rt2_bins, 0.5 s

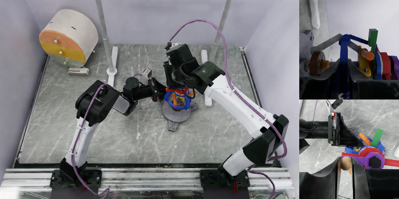R 321 -70 254, 65 23 -73, 31 -95 -3, 17. L 358 -92 117, 29 -96 2, 4 3 100, 12. Camera -175 42 954, 51 -4 -86, -1 -100 4

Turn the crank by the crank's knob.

0 136 125 127 126 129 129 255 129 128 127 128 129 129 255
